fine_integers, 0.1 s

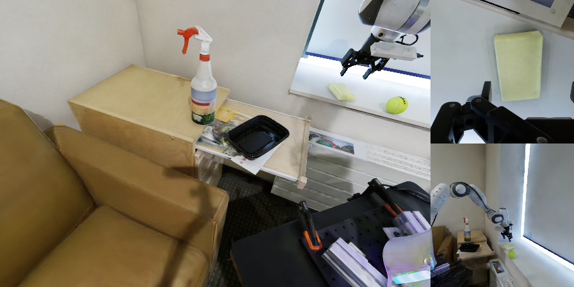R 592 -378 135, 20 -5 -98, 41 91 3, 88. Camera 36 425 482, 67 -28 -69, -33 -94 7
59175,-37810,13460,6220,28694,-152,8807

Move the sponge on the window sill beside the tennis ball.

60062,-38470,10648,5093,28920,-147,8807
